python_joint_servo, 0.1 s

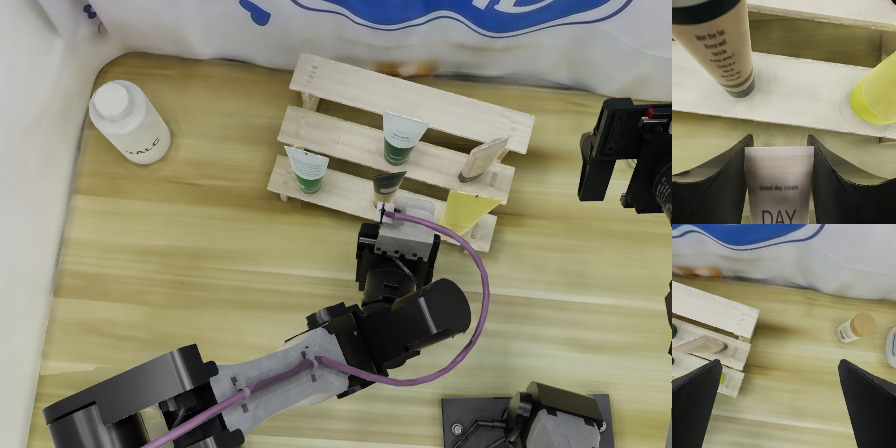R joints -17 58 74 -50 -14 -10, 277 -275 298, 83 0 -56, 1 -100 1, 87. L joints -68 99 42 12 -45 -39, 235 -77 37, 84 -20 -50, -20 -98 5, 40. Camera 80 6 905, 20 -1 -98, -3 -100 0
right.servo_j([-0.290, 1.020, 1.289, -0.880, -0.243, -0.173])
right.gripper.move(0.087)
left.servo_j([-1.190, 1.724, 0.731, 0.202, -0.788, -0.680])
left.gripper.move(0.040)

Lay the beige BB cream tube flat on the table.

left.servo_j([-1.189, 1.738, 0.698, 0.194, -0.810, -0.660])
left.gripper.move(0.034)
